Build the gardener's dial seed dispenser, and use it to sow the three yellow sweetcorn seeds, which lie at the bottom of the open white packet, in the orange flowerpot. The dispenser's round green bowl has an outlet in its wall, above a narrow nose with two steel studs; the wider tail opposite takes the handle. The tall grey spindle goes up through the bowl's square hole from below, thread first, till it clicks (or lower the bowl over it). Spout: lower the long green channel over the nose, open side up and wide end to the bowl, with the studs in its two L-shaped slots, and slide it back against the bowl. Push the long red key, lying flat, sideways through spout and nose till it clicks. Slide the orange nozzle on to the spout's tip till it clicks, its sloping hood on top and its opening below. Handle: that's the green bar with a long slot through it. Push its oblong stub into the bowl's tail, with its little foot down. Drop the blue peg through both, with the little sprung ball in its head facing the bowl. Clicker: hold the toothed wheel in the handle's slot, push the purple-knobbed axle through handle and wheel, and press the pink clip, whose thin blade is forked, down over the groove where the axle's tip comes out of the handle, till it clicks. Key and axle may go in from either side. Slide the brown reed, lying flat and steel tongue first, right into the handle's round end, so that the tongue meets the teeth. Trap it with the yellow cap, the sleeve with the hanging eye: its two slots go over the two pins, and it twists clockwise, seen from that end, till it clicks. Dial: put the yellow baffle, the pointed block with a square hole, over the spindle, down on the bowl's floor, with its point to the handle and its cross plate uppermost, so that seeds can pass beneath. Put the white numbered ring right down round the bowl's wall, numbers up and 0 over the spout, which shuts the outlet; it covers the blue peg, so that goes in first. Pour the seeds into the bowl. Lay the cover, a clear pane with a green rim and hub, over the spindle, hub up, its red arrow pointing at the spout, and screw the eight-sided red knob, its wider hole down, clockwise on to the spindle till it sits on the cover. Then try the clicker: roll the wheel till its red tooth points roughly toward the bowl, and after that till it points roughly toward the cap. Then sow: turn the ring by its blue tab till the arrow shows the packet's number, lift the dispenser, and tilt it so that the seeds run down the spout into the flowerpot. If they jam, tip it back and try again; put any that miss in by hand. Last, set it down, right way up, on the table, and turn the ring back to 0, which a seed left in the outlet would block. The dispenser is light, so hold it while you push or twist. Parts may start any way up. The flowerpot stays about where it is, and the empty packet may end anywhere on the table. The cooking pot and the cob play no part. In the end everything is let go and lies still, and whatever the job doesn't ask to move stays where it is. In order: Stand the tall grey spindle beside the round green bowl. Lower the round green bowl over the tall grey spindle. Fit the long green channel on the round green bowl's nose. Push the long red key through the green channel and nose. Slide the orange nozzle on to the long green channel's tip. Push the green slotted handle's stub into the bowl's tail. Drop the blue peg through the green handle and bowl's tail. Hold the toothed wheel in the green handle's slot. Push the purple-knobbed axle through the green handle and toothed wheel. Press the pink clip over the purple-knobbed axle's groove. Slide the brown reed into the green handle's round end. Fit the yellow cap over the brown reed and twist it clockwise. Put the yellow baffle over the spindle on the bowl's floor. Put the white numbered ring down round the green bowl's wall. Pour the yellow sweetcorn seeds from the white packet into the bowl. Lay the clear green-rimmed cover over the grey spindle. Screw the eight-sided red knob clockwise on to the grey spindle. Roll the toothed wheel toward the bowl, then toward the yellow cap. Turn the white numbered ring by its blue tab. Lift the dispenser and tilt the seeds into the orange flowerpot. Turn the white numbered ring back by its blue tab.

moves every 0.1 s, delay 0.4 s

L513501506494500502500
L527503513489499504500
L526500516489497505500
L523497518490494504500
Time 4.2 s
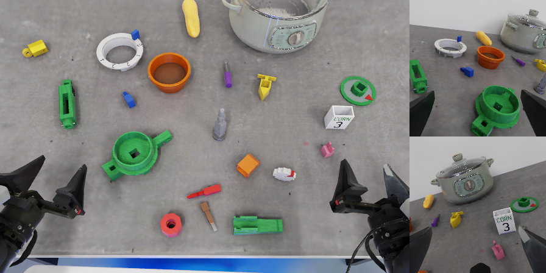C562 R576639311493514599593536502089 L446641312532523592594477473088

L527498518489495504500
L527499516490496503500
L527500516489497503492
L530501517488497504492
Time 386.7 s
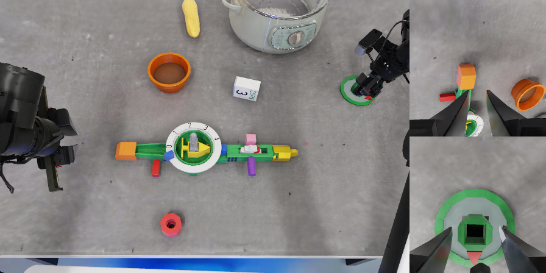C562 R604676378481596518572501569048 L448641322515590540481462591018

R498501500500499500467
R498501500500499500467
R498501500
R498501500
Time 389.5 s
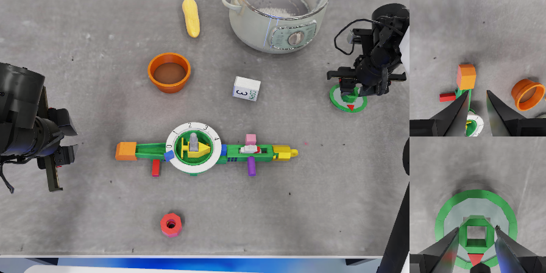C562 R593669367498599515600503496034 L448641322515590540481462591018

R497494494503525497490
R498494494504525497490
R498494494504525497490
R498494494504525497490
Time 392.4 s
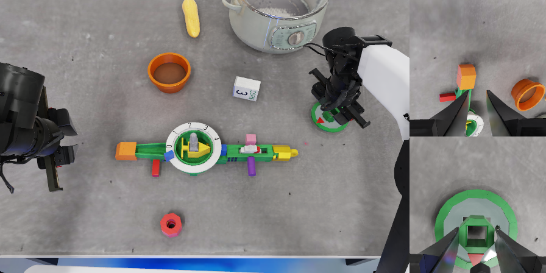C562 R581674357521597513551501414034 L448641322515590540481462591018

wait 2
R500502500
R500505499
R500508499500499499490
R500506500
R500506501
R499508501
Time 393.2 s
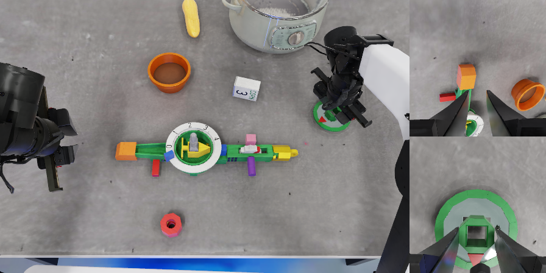C562 R582674357522597513550501413034 L448641322515590540481462591018

R499507500
R499505500
R500503500
R499503500
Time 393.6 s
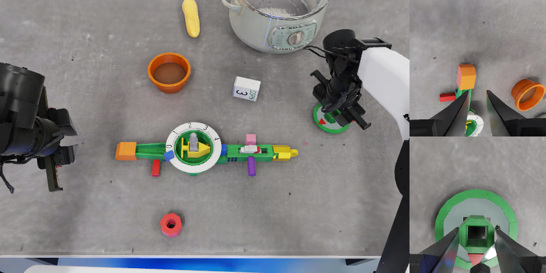C562 R582675356522597514550501413034 L448641322515590540481462591018

R499503500
R500503500
R499503500
R500503500
R500503500
R499503499
R500503500
R500503500
R499502500
R499502500
R500502500
R500502500500500500514
R500502500500500500512
R500502500500500500510
R499502500
R499502500
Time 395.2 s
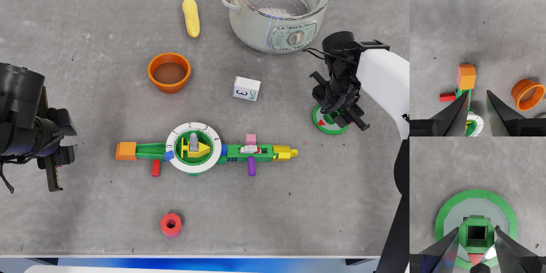C562 R582676356522597513550501413034 L448641322515590540481462591018

R499502499
R497488497
R494474495
R495470497497500506500
R499475497493500512500
R503489496489499517500
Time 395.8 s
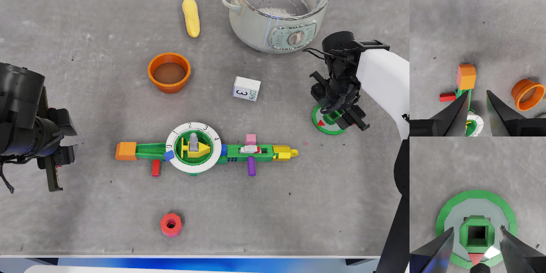C562 R582676357522596514550501413044 L448641322515590540481462591018

R503498496487498518500
R499502496491498512500
R498502496492498512500
R499501499492498515500
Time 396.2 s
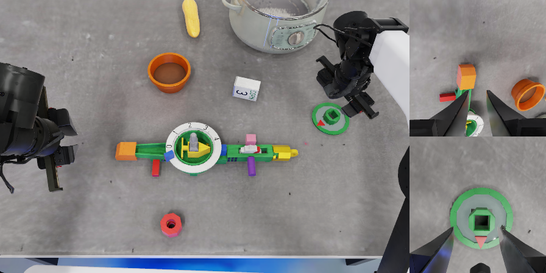C562 R582665358514598512549504413044 L448641322515590540481462591018

R502502498493499512500
R502503496491499513500
R499500499491498515500
R499502497492499513500
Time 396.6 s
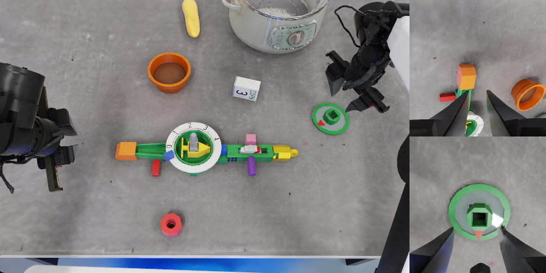C562 R583664358498600502549503413044 L448641322515590540481462591018

R499502494495499507500
R495501496498498503500
R495501498
R496501499
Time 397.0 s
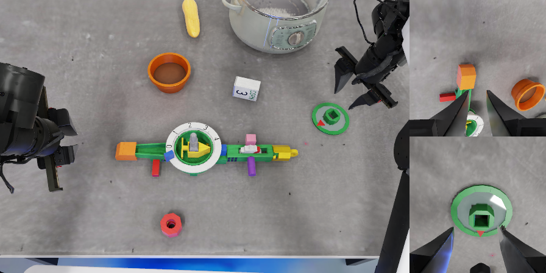C562 R585664359482598494548503412044 L448641322515590540481462591018

R497501499
R497501498
R497501498
R497501498
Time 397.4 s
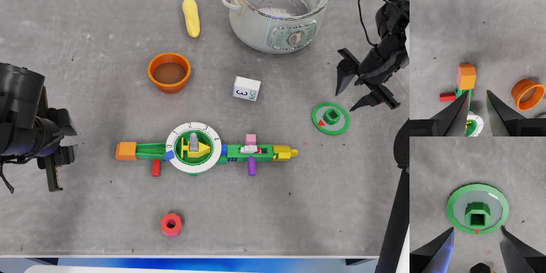C562 R585664358480598492549502413044 L448641322515590540481462591018

R497501498
R497501498
R497501498
R497501498
R497501498
R495511496498499502500
R493519495497499502500
R493518498
R494514500
R495513499499499501500
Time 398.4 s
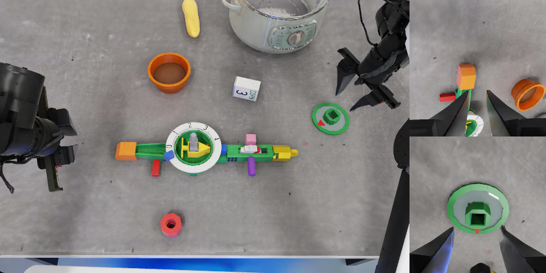C562 R585665358480597491549502413044 L448641322515590540481462591018

R496510499
R496510499
R497508499
R497506500
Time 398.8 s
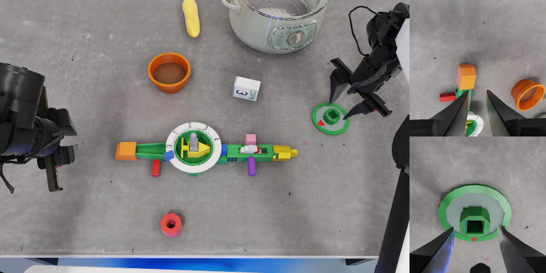C562 R583671357479597488550500413044 L448641322515590540481462591018

R497507500
R496509499
R496508500
R497504500
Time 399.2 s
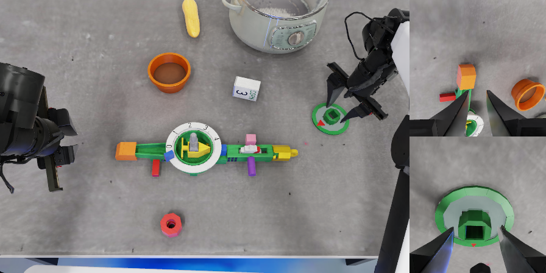C562 R583674356479597488550500414044 L448641322515590540481462591018

R498501500
R498500500
hold
R498500500
